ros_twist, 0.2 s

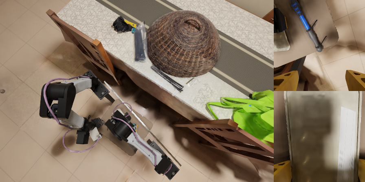R -34 46 -292, 0 27 -96, 100 -5 -2, 77. L -190 116 -110, -1 -7 -100, -98 18 0, 59. Camera 35 -62 809, 17 18 -97, 74 -68 0

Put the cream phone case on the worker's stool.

right_twist: {linear: {x: 0.000, y: -0.001, z: -0.003}, angular: {x: 0.00, y: 0.00, z: 0.00}}
right_gripper: {position: 0.067}
left_twist: {linear: {x: 0.000, y: 0.000, z: 0.000}, angular: {x: 0.00, y: 0.00, z: 0.00}}
left_gripper: {position: 0.060}
